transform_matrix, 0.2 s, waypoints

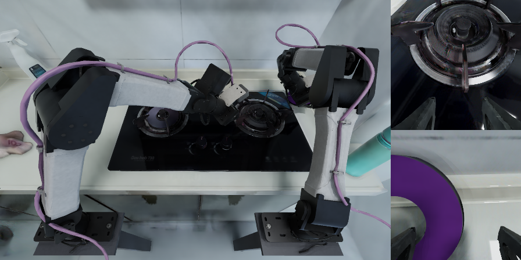R 466 -486 54, -4 -75 -66, -100 2 3, 75. L 354 -150 90, 35 -66 -67, -88 -48 1, 40. Camera -63 -15 544, 60 0 -80, 0 -100 0
right matrix: 0.013 -0.999 -0.036 0.466 -0.656 0.019 -0.754 -0.486 0.754 0.034 -0.656 0.054; gripper: 0.075
left matrix: 0.326 -0.877 0.354 0.354 -0.582 -0.481 -0.656 -0.150 0.745 0.008 -0.667 0.090; gripper: 0.040

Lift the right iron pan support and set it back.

right matrix: 0.007 -1.000 -0.010 0.468 -0.654 0.003 -0.756 -0.481 0.756 0.012 -0.654 0.068; gripper: 0.076
left matrix: 0.327 -0.877 0.353 0.354 -0.583 -0.481 -0.655 -0.150 0.744 0.008 -0.668 0.090
